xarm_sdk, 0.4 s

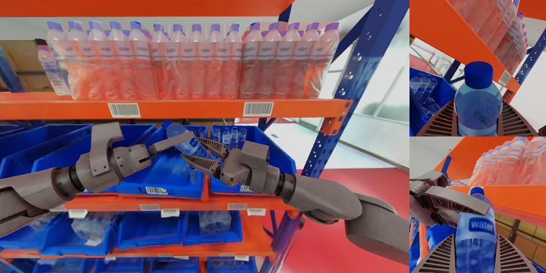R 373 65 377, 46 88 12, 81 -47 35, 64. L 384 86 409, 60 -80 7, -70 -47 54, 64. Base. Camera 51 24 565, 91 0 -41, 0 -100 0
right.set_servo_cartesian([373.5, 65.1, 376.7, 71.5, -68.0, 169.5])
right.set_gripper_position(450)
left.set_servo_cartesian([383.9, 85.8, 408.8, 82.1, -57.3, 43.5])
left.set_gripper_position(452)
base.move(0.0, 0.0, 0.0)

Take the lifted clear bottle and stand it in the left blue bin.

right.set_servo_cartesian([375.4, 63.8, 378.9, 70.8, -67.6, 169.5])
right.set_gripper_position(746)
left.set_servo_cartesian([381.8, 83.6, 408.2, 82.3, -57.2, 42.8])
left.set_gripper_position(164)
base.move(-0.2, 0.0, 0.0)
